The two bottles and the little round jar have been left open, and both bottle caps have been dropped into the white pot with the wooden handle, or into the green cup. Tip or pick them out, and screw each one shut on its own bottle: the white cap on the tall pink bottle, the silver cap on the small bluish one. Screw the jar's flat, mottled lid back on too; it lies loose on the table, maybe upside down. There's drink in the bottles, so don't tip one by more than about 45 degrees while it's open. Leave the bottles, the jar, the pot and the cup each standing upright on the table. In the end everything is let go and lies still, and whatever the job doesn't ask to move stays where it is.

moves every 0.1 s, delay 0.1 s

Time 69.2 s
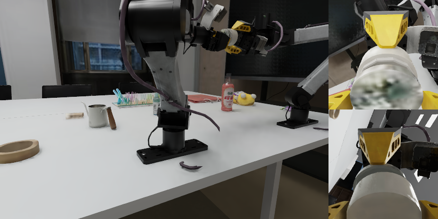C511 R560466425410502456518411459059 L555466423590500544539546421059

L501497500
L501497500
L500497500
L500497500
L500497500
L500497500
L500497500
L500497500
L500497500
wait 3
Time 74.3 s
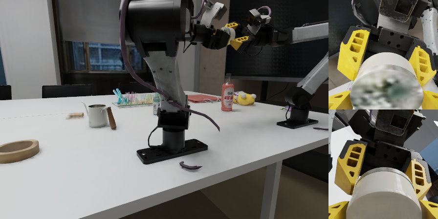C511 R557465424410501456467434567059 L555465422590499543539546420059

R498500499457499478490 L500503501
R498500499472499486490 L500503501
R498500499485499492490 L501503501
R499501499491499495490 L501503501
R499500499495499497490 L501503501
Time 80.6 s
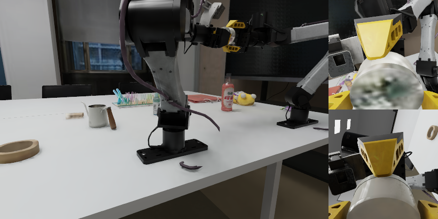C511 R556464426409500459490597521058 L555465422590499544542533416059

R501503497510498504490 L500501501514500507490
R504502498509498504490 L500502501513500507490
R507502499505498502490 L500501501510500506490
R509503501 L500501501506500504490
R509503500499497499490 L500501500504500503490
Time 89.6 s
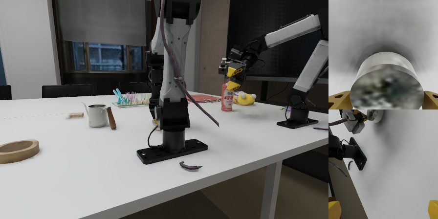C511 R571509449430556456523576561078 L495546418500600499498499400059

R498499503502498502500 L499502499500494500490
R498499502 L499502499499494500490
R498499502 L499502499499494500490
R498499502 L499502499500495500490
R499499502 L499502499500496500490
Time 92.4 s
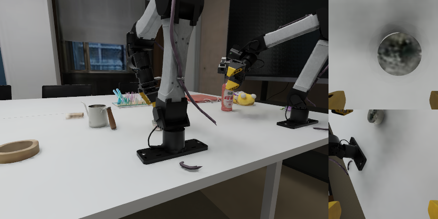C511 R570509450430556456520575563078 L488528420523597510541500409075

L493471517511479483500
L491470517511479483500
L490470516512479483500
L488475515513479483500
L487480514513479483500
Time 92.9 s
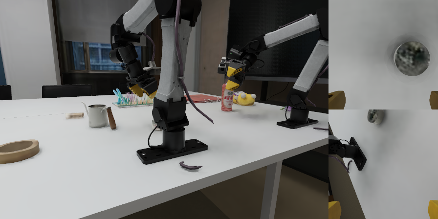C511 R570509450430556456520575563078 L482521422534590527563499423075

L486486513514479483500
L485488512514480483500
L485491510515480483500
L486494507514480482500
L485493504515480482500
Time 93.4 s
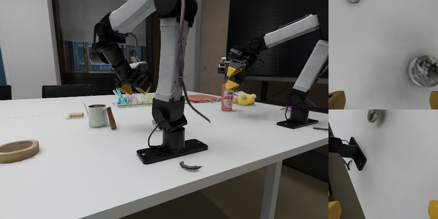C511 R570509450430556456520575563078 L473519424538577551584494446075

L484492504516480483500
L482491502517480484500
L482490500517481484500
L481488498518481484500
L480487497519481485500
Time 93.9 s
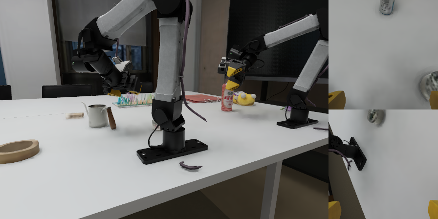C511 R570509450430556456520575563078 L463518422532560573594487470075

L479486494519481485500
L479485492520482485500
L478484490521482487500
L478483488522482488500
L479486486522483489500
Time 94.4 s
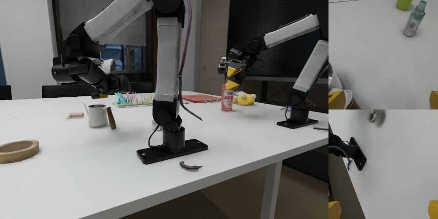C511 R570509450430556456520575563078 L453516417518542589597478490075

L479490485521484490500
L485506491516489493500
L490520497512494495500
L496527500509497494500
L500529500507498494500
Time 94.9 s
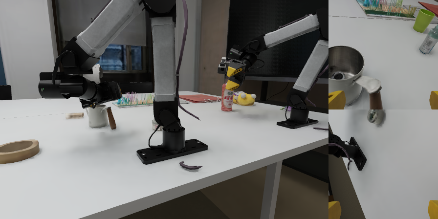C511 R570509450430556456520575563078 L446522411504526596596473503075

L502526501506499495500
L503522501505500496500
L503518501504500497500
L502513501504500500500
L502508501504499500500
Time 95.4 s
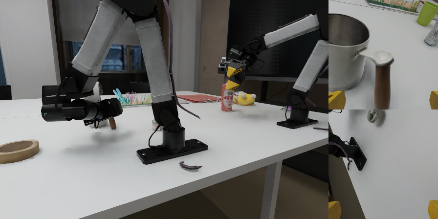C511 R570509450430556456520575563078 L446535411505524597595469503075

L502506501504499500500
L503504501504500498500
L503504501504500497500
L503504501504500499500
L503503501504500500500
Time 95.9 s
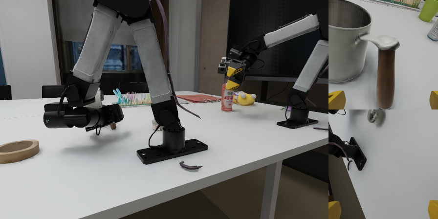C511 R570509450430556456520575563078 L447539411505524597595469503075

L503504501504500500500
L502501501504500500500
L501498501504500500500
L500495501504500500500
L500495501504500501500
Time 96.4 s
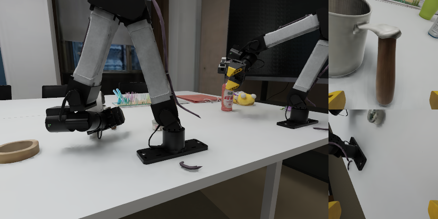C511 R570509450430556456520575563078 L447542411505524597595468503075

L500495501504500501500
L500495501504500501500
L500495501504500501500
L500495501504500501500
L500495501504500501500
L500495501504500501500
L500496501504500501500
L500497501
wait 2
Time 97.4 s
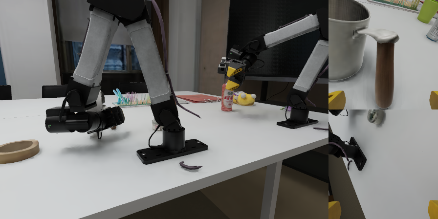C511 R570509450430556456520575563078 L447540411505521598595469502075

hold
hold
L499502509500500500490
L499503516500500500490
L502501519499500492481
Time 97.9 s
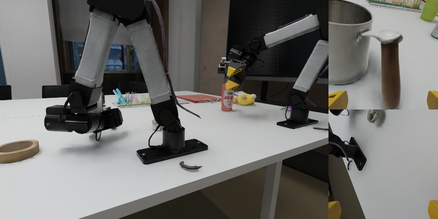C511 R570509450430556456520575563078 L445541412502520598597478503068

L506498515499500486481
L504497513498499488486
L502497512498499492495
L503498513498500493500
L502498512497499493500
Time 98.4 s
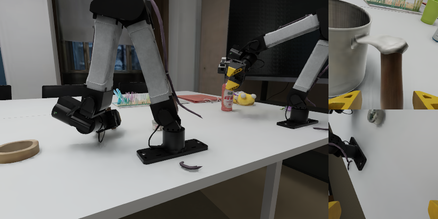C511 R570509450430556456520575563078 L446542418503519598596473502044

L501499512497499494500
L501500512497499495500
L501501511497499495500
L501502508497499495500
L501502505497499495500
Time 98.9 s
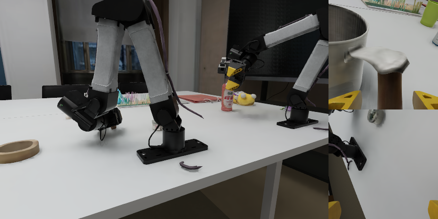C511 R570509450430556456520575563078 L446541421504519598596472502044

L500502504498499497500
L500502504498499498500
L501502504498499497500
L502503504497500497500
L501503504497500497500
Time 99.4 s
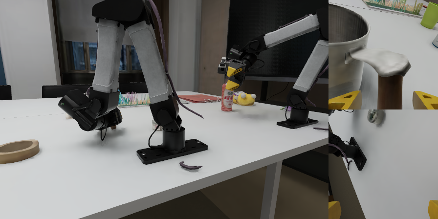C511 R570509450430556456520575563078 L446541421503518598595470502044

L500502504
L498501504
L498501504
L498500504
L498500504
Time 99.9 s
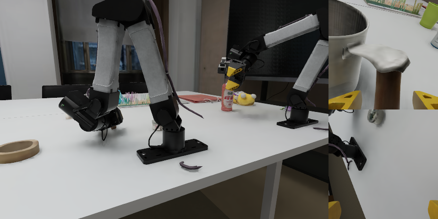C511 R570509450430556456520575563078 L447542421504519598594467503044

L498500504
L498500505
L498500505
L498500504498500502490
L498500504498500502490
L498500504498500501481
L498500504498500501481
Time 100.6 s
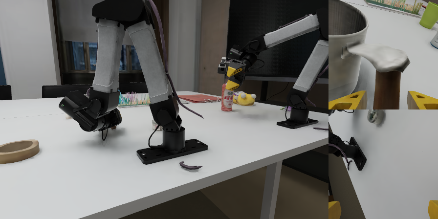C511 R570509450430556456520575563078 L447542421504519598594467503031

L497500504498500502482
L498500504498500502485
L498500504498500501490
L498500504498500501490
L497495504498500502490
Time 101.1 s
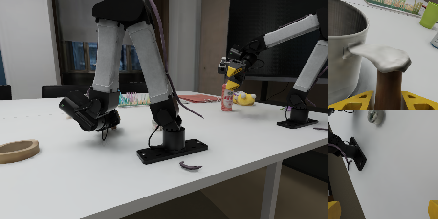C511 R570509450430556456520575563078 L447542421504519598594467503021

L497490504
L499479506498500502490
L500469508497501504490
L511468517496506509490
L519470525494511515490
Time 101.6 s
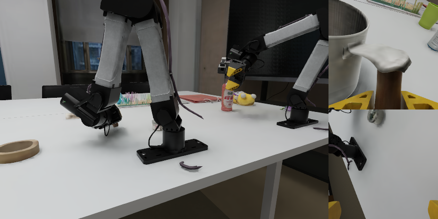C511 R570509450430556456520575563078 L450538422505524597593462504021

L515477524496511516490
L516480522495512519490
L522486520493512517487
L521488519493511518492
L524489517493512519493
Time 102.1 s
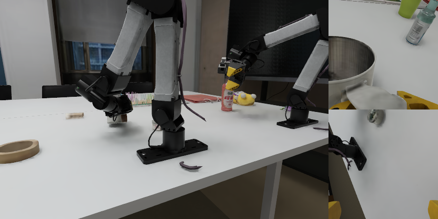C511 R570509450430556456520575563078 L463533430519532593596474489016

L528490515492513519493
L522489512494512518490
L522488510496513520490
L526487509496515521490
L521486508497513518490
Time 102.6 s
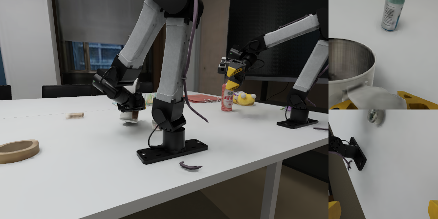C511 R570509450430556456520575563078 L476534432529545584596483476016

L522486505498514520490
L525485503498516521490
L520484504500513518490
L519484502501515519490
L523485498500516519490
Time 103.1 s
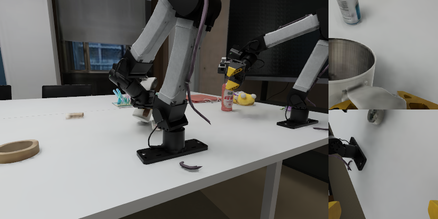C511 R570509450430556456520575563078 L489533430538557573591494459016

L518485500502514517490
L515485502503515519490
L515488501501516518490
L513488503502514516490
L507488510503515517490
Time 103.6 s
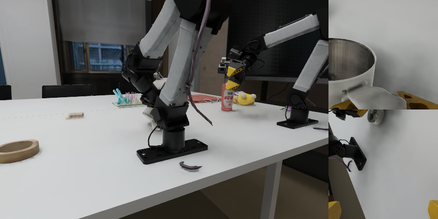C511 R570509450430556456520575563078 L500534426543566561581502441016

L505490513503516517490
L504490513503515515490
L503492512502513513490
L502492511502512512490
L502492512503512512490
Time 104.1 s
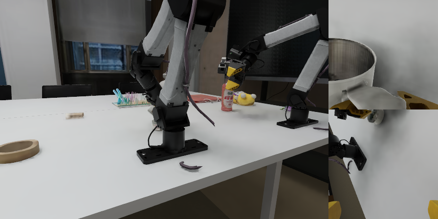C511 R570509450430556456520575563078 L504536428544574551567511426016

L503492512503512511490
L502490511503509509490
L501490512504508509490
L501490512504508509490
L500489511504507507490
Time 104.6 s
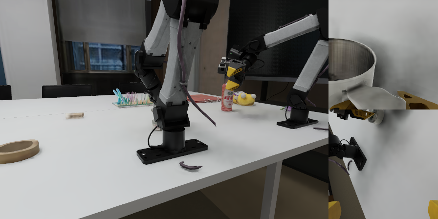C511 R570509450430556456520575563078 L506537429544578545558514420016

L499489510504505506490
L498488509504503505490
L498488509503502504490
L498488509503502504490
L498488509504502503490
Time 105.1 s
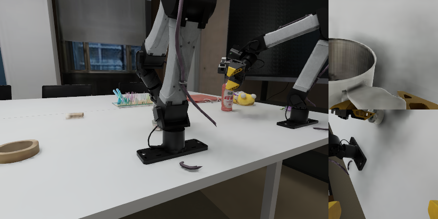C511 R570509450430556456520575563078 L506537429544579544554516417016

L499488509504502503490
L499488509504502503490
L499488509504501503490
L499488509504501503490
L499488508504501503490
L499488508504501503490
L499488509504501503490
L499488508504501503490
L499488508503501503490
L501491508504501509490
L503493509504502515490
L504497507505501522490
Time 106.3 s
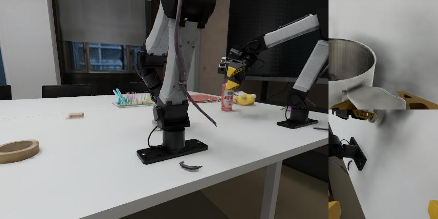C511 R570509450430556456520575563078 L508537430541580543550520416016

L504501504504498526490
L502505501503496528490
L499506502503494530490
L495504503504492531490
L494500504505491532490
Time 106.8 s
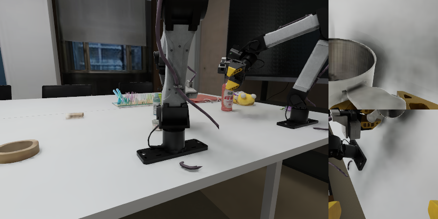C511 R570509450430556456520575563078 L513541430520588543536535413016

L492497506507491532490
L492495508509491532490
L491495507509490532490
L491494507509490533490
L491489508510491533490
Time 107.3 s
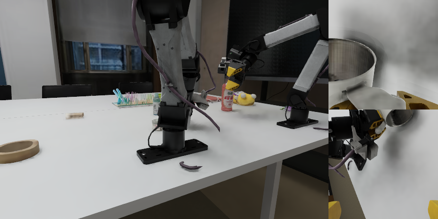C511 R570509450430556456520575563078 L518545429486587546517548414016

L492485507510491533490
L494481506510493532490
L496480506511494532490
L499478507511495531490
L503477508512496529490
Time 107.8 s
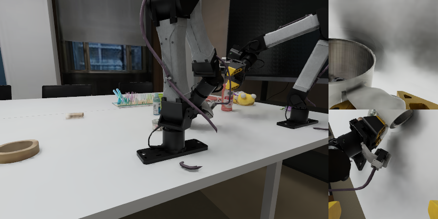C511 R570509450430556456520575563078 L518544429455576547500553415016

L507474510514497528490
L511472511515499526490
L514470514517501525490
L518468516519502524490
L520469519521504520490
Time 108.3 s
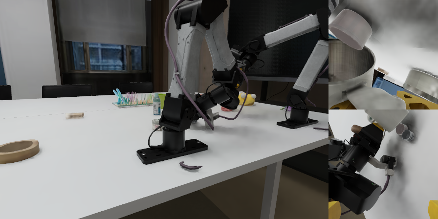C511 R570509450430556456520575563078 L518541425426552543480543412016

L521472520522506515490
L518479519521506506490
L515484517518507501490
L513487516515507499490
L513487514512507500490
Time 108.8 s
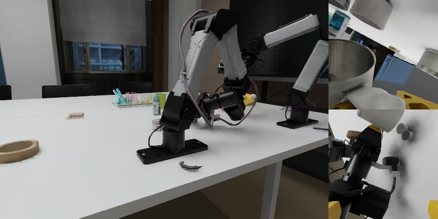C511 R570509450430556456520575563078 L521536427418535546473547416016

L513487514510507500490
L513487514510507500490
L502486514509507499490
L492484514509507498490
L485482513508508498490
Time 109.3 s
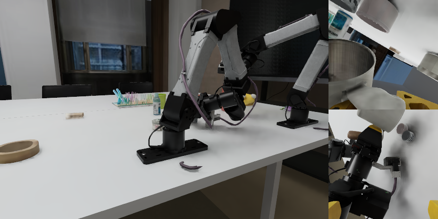C511 R570509450430556456520575563078 L521537428420536548474552418016

L481479512506507501490
L484477512505507503490
L489477512505507504490
L492478511505507504490
L493479511506507504490
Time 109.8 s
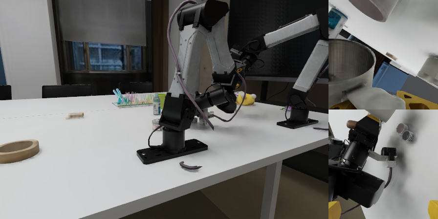C511 R570509450430556456520575563078 L514537428423541548477552418016

L492479511507506504490
L491478511507505505490
L491477510508505505490
L492477510508505505490
L495478510508505505490
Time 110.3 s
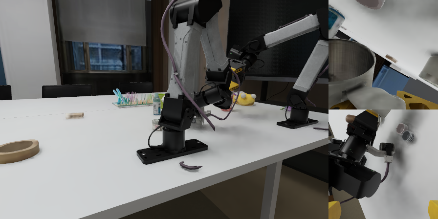C511 R570509450430556456520575563078 L510537429424543548477551417016

L497478510508504506490
L498479509508504506490
L499479509509503505490
L499479509510503505490
L499479510511503505490
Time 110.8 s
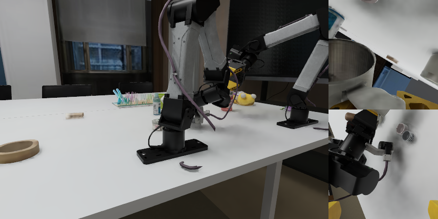C511 R570509450430556456520575563078 L510536429424544549475550417016

L499479510511503505490
L499479509510503505490
L499479509510503505490
L499479509510503504490
L499479509510503504490
L499479509510503505490
L499480509510503505490
L500500500500500500490
hold
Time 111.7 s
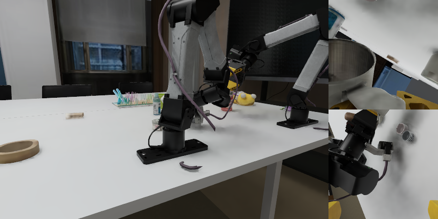C511 R570509450430556456520575563078 L510536429425545548476549416016

L500498501
L499493504504501503490
L499490506505502504490
L499489507506502504490
L499488508507502505490
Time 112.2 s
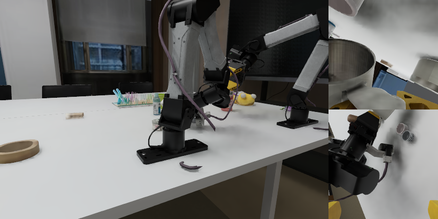C511 R570509450430556456520575563078 L510539427425549545479546414016

L499488508507502505490
L499487508507502505490
L499487508507502504490
L499487509508502504490
R500500500500500500490 L499484508508502504490
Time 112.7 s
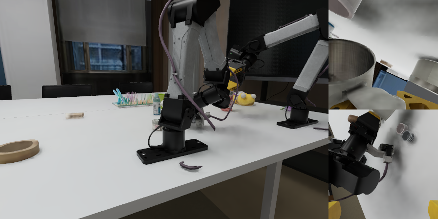C511 R570509450430556456520575563078 L510539427425550544479545413016

R500501500500500499490 L499480508507502505490
R500500500500500500481 L497472507508502504490
R500500500500500500481 L496463505509503504490
R500500500500500500489 L491454502510503502490
L486449498511503501490
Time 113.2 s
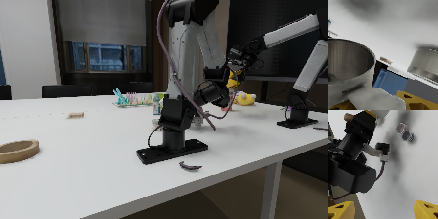C511 R570509450430556456520575563052 L508536425424549543478543412016

L488458501510502502490
L485465499511500502490
L481469498512499502490
L480472500516495498490
L481476505519492496490
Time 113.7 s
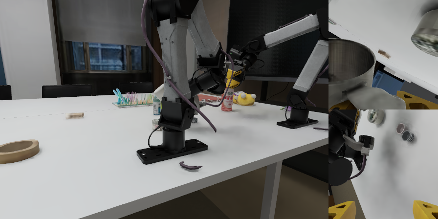C511 R570509450430556456520575563051 L503526422426551544483549414016

L484483509521489495490
L485486511524487494490
L485486512526486493490
L484486511527485492490
L484485511527484492490
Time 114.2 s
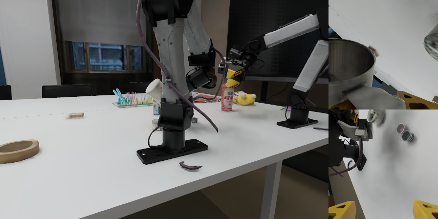C511 R570509450430556456520575563051 L497526424426554540507566426016

L483484510526483493490
L483484510527483494490
L483483511528483494490
L482482510528483494490
L480482508528482494490
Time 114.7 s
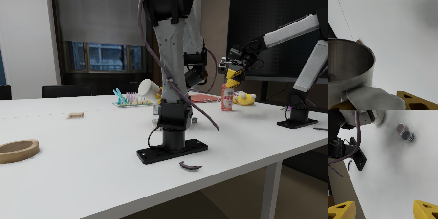C511 R570509450430556456520575563051 L492526428426556538533579448016

L479481507527482495490
L479481507527482496490
L479481507527482496490
L478480506527481496490
L477479505528481497490
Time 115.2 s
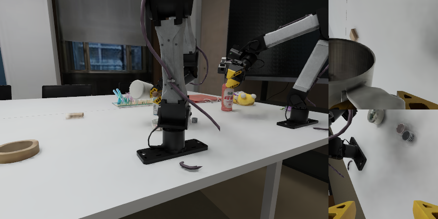C511 R570509450430556456520575563051 L486525431425556536551583476016

L477479504528481497490
L476478503528481497490
L475478502527480498490
L475477503527480498490
L475477503527480498490
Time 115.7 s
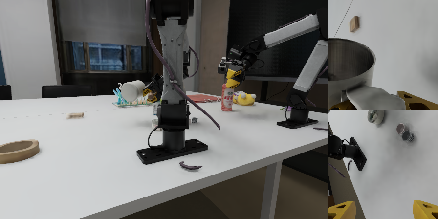C511 R570509450430556456520575563051 L479524434424555535562578511016

R491503502505497496500 L476477510529481499490
R481505504509493491500 L477477517529482500490
R472508506514490489500 L477480526528484501490
R469509506518488489500 L476483532527485502490
R479508505515491493500 L482481523520489503490
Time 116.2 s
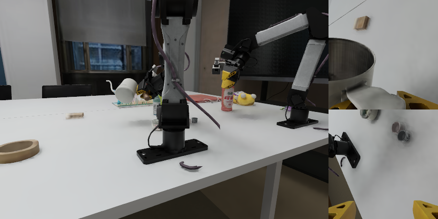C511 R563511451441567454523568570051 L470522443421548538561561550016

R479510505516490493500 L481479524520489503490
R478512503517489491500 L478475531525488503490
R480509502515490494500 L482476525520489503490
R481512502516489493500 L480479523520488503490
R479513501517488492500 L476477528525487503490
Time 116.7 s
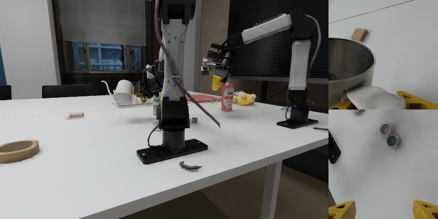C511 R556515451453578458520555581051 L465523453419543541558550564016

R472517498519485491500 L470476532529486503490
R473521497519484490500 L469479529529486503490
R475521497520483491500 L468480525529486503490
R476522498520483491500 L467482523528486502490
R477522496520482492500 L466483519528486502490
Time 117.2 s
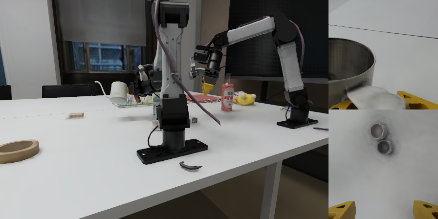C511 R545522449471590467509537592051 L455522465414528543550524583016

R477523495520482492500 L466483517529486503490
R479523493520481492500 L466484513530487503490
R480523493519481492500 L467486510528487503490
R487516497515486495500 L476486505521490502490
R489515497514488496500 L482486502517491502490
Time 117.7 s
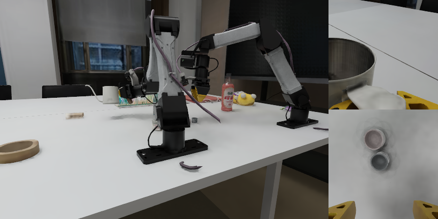C511 R536532444490598482488517598051 L442523472409512539539494592016

R491512497513488496500 L485484501517492502490
R489513495512488495500 L484484502516492503490
R492512495510490496500 L486485500513492502490
R493511497509491497500 L489485500511493502490
R495508497508492497500 L492483500510494502490
